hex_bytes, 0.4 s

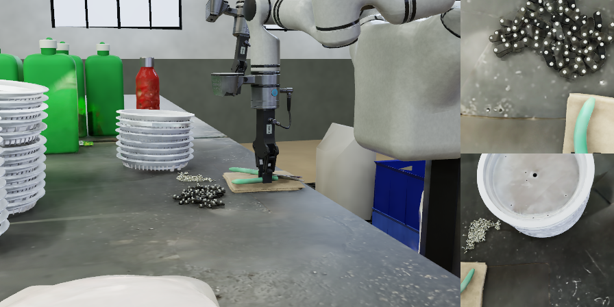R 15 69 1314, -14 98 -16, -19 14 97, 25. L 69 225 993, 0 100 0, -28 0 96, 16. Camera 253, 0 18 98, 100 0 0

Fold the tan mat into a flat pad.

80080080080080280798580180280C80180081B800
